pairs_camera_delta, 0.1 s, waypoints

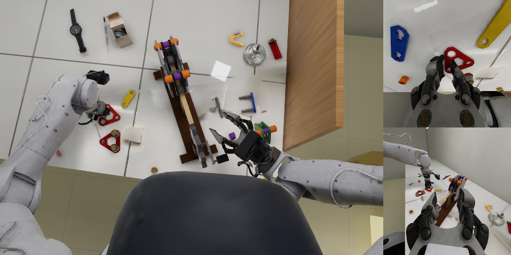R 71 -15 787, -79 -61 8, 61 -79 4, 51. L -316 -48 1052, 0 21 98, 98 20 -4, 13. Camera 1030, 0 -21 -98

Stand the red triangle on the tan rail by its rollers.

R: position x=+0 y=+0 z=+0 rotation rx=+0.2 ry=+0.1 rz=-0.1 grip=-1 | L: position x=-3 y=-8 z=-26 rotation rx=-0.1 ry=+0.0 rz=+0.3 grip=-13
